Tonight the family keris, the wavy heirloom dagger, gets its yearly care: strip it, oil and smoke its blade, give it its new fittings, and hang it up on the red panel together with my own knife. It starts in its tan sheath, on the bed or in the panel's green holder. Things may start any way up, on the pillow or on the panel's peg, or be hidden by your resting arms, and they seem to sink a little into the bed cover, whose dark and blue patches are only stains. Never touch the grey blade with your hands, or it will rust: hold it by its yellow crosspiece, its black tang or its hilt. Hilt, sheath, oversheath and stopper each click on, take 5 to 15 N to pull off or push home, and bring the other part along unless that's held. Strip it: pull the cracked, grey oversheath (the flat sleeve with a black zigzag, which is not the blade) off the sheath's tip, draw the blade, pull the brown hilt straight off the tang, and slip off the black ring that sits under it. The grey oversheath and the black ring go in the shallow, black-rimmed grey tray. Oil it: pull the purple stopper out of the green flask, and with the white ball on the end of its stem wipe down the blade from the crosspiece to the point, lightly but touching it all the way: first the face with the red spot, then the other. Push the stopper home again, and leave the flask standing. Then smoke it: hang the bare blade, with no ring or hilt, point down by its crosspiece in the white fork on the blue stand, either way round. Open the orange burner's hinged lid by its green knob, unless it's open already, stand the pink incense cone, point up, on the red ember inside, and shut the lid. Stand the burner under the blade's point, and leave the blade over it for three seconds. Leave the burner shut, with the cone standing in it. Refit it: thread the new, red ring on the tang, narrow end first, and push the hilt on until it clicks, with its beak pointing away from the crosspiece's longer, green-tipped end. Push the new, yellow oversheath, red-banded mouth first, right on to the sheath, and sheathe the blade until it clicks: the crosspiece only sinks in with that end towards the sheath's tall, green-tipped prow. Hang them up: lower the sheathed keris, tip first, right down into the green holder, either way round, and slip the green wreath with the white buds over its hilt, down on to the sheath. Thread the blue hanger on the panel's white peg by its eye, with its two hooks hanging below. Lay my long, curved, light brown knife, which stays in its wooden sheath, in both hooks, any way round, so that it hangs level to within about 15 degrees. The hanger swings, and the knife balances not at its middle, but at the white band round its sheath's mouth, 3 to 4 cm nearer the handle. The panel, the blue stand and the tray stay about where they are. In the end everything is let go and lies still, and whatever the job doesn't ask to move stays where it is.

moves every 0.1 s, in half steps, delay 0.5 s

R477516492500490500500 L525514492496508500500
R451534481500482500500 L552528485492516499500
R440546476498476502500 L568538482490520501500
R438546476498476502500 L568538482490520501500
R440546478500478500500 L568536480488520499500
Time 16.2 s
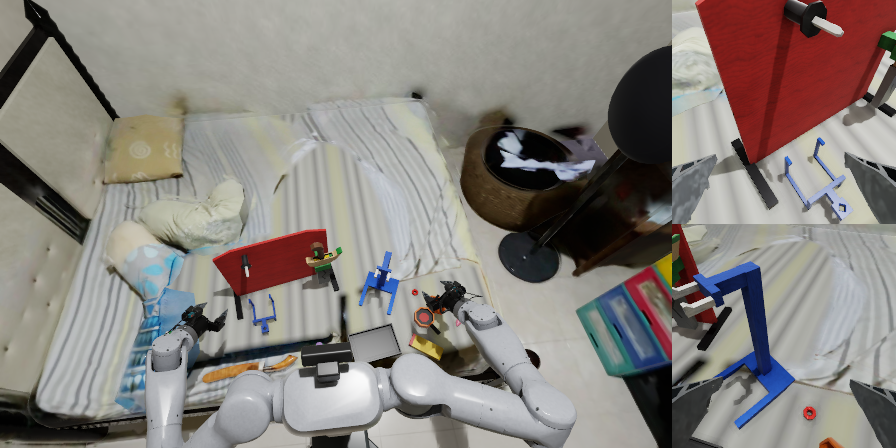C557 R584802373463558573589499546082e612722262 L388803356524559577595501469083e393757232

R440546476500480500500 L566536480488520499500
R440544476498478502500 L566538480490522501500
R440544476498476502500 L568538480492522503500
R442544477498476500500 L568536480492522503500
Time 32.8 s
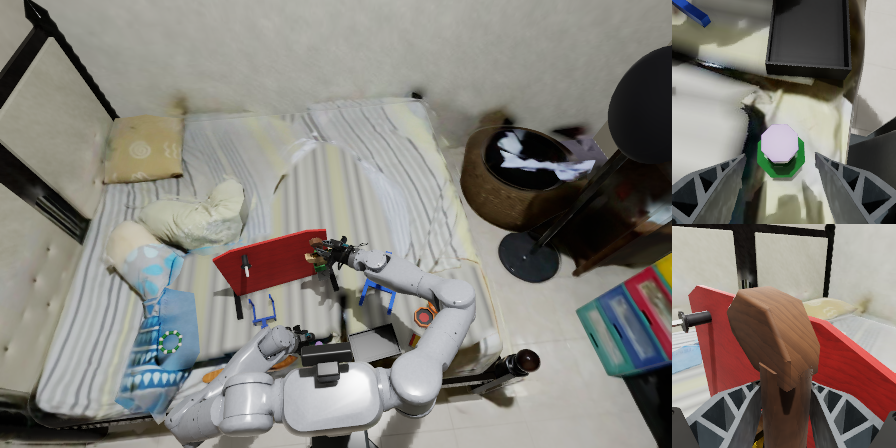C557 R476785411414521547548500588023e585741334 L473848332547587517533500406045e394775264

R502404502
R502404502
R502404502
R502404502
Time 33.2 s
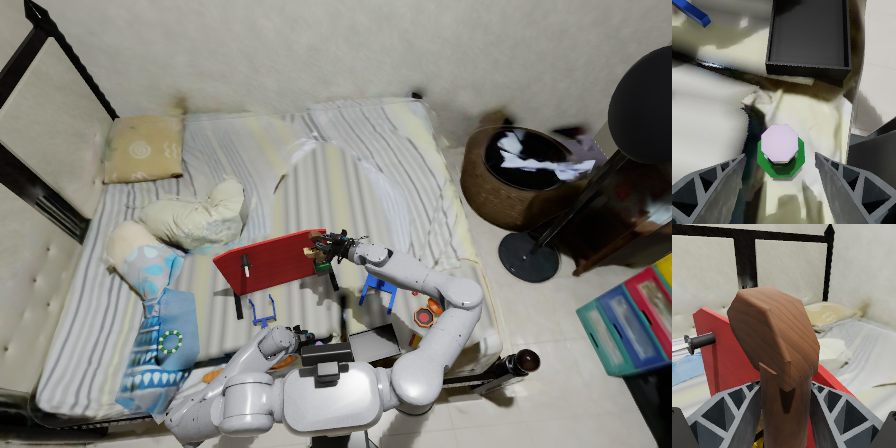C557 R476773411414522547548501588023e588735333 L473848332547587517533500406045e394775264

R502404500
R502404500
R502438500
R502474500
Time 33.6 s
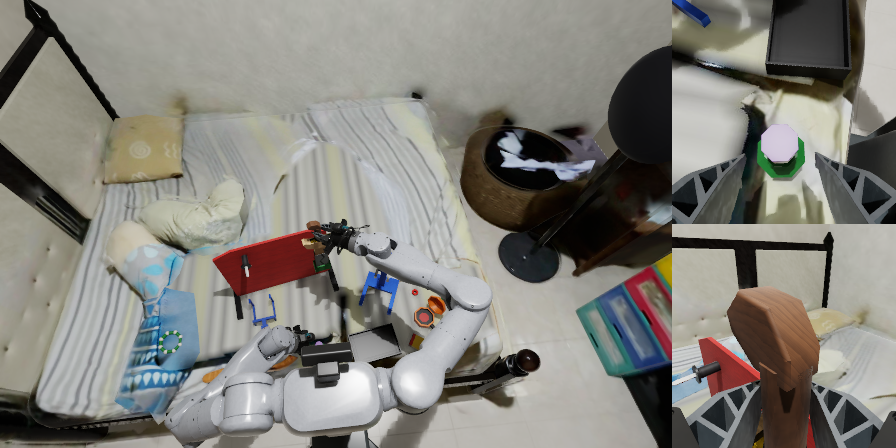C557 R476755411414521547548501588023e590729332 L473848332547587517533500406045e394775264

hold
hold
hold
hold
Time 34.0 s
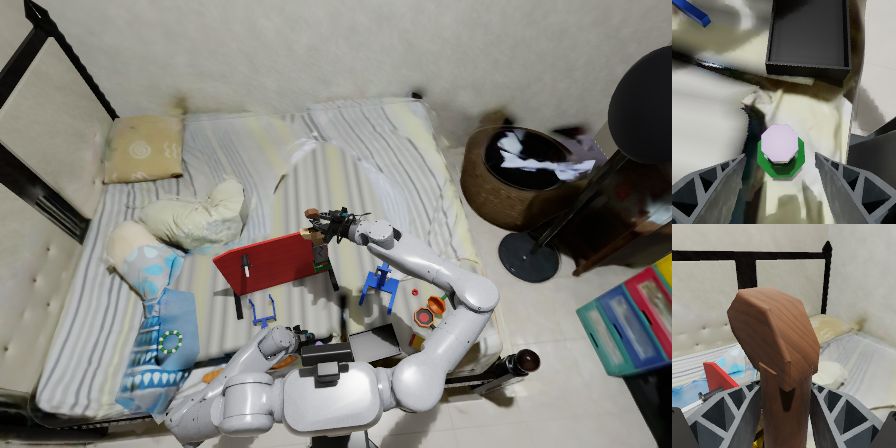C557 R476738412414520547548500588023e591724331 L473848332547587517533500406045e394775264

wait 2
R509500473 L490488519511494491500
R517500443 L480474538522486484500
R516498455 L478482526515488489500
R518504455 L482486518511490491500
R521512446 L483480529515488489500
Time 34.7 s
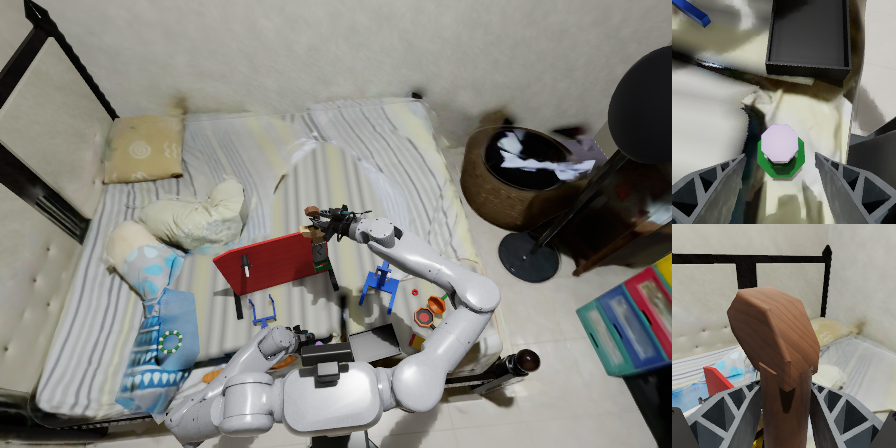C557 R476738412414521547548500588023e592724330 L473848332547587517533500406045e393775262

R522518434 L481478530515486487500
R509534443496506502490 L481478530515484487500
R498548452494512503490 L477478534517482488500
R490552457494510503490 L479480528515484489500
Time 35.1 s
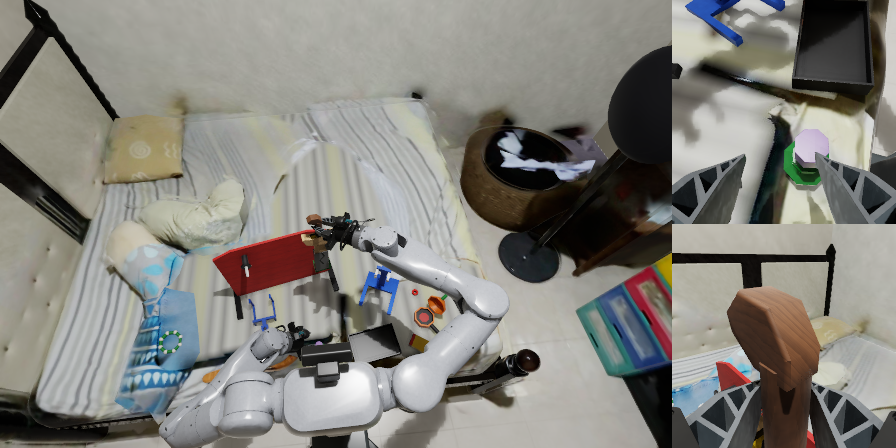C557 R479739402414521547548500588023e597724325 L470844338553579531541508409045e392773257

R482558474491514505490 L481482528513482491500
R475564492487522509490 L483478533515480491500
R469566491487518509490 L485478529513480489500
R467568489487516509490 L485478529513480491500
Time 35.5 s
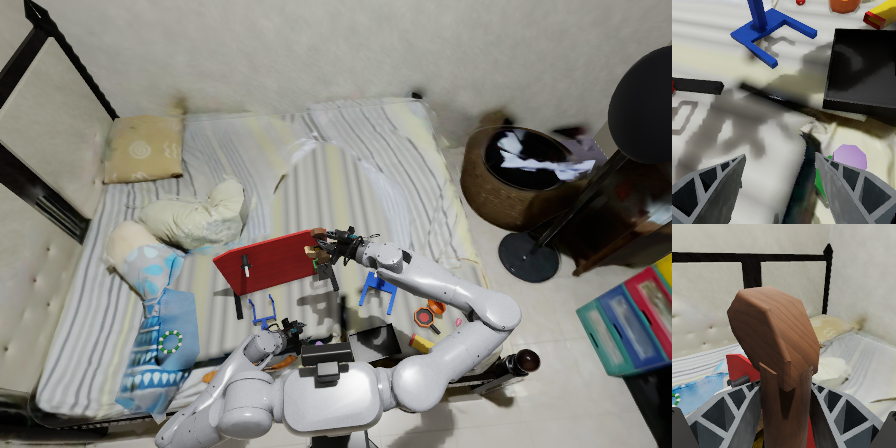C557 R481744391416520550552502585023e601726319 L466839346556569546552515416045e392771252

R470572493487520509490 L485478531515480491500
R471572489487518509490 L487476531515480491500
R471572489487518509490 L483478531511478493510
R474576494487520509490 L483478533511476493510
